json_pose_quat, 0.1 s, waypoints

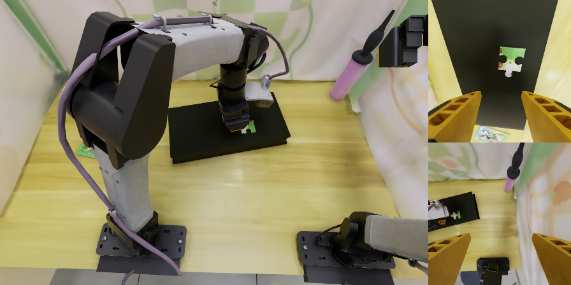R 268 -275 320, 46 -2 -89, -1 -100 1, 94. L 315 26 96, 7 -5 -100, -97 -24 -5, 61. Camera -57 53 576, 51 3 -86, 4 -100 -1
{"right": {"position": [0.268, -0.275, 0.320], "rotation": [0.008, 0.971, -0.004, 0.239], "gripper": 0.094}, "left": {"position": [0.315, 0.026, 0.096], "rotation": [0.002, -0.787, 0.615, -0.041], "gripper": 0.061}}

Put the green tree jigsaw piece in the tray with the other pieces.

{"left": {"position": [0.310, 0.005, 0.089], "rotation": [-0.003, -0.774, 0.632, -0.027], "gripper": 0.062}}
